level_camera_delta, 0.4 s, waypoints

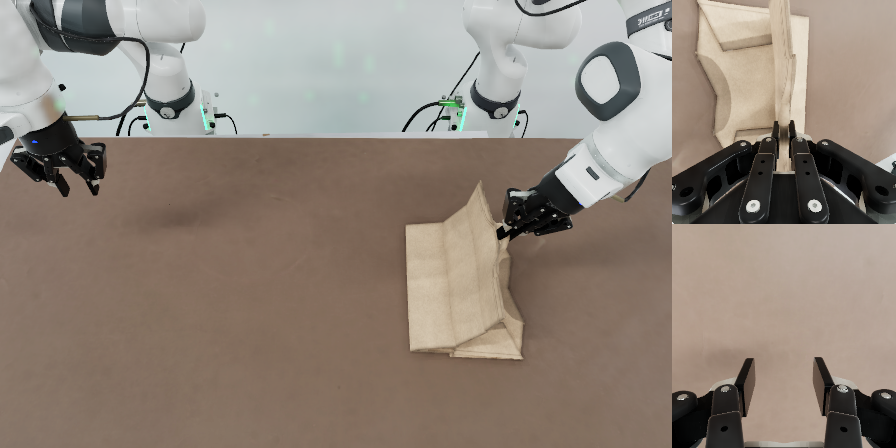R -419 674 572, 1 100 0, -100 1 -6, 46. L 302 703 511, -45 89 2, -89 -45 5, 12. Camera 877, 2 80 60, 100 -2 0

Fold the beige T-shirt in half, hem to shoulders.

R500500500500500500499 L545565490501498518488
